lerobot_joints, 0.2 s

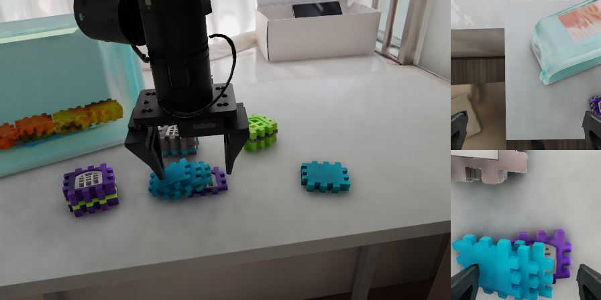R joints 55 125 89 -52 4 57, 246 19 27, 8 -2 -100, -4 -100 2, 73. L joints 14 74 90 -79 5 11, 272 363 313, 47 3 -88, 3 -100 -1, 90. Camera -101 6 251, 86 -6 -51, -9 -99 -4
{"right_j1.pos": 54.7, "right_j2.pos": 125.0, "right_j3.pos": 88.9, "right_j4.pos": -52.5, "right_j5.pos": 4.2, "right_j6.pos": 57.0, "right_grip.pos": 82, "left_j1.pos": 13.6, "left_j2.pos": 73.9, "left_j3.pos": 90.0, "left_j4.pos": -78.7, "left_j5.pos": 4.9, "left_j6.pos": 10.9, "left_grip.pos": 100}

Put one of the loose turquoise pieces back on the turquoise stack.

{"right_j1.pos": 54.7, "right_j2.pos": 124.4, "right_j3.pos": 88.5, "right_j4.pos": -51.9, "right_j5.pos": 4.1, "right_j6.pos": 56.9, "right_grip.pos": 83, "left_j1.pos": 13.6, "left_j2.pos": 73.9, "left_j3.pos": 90.0, "left_j4.pos": -78.7, "left_j5.pos": 4.9, "left_j6.pos": 10.9, "left_grip.pos": 100}
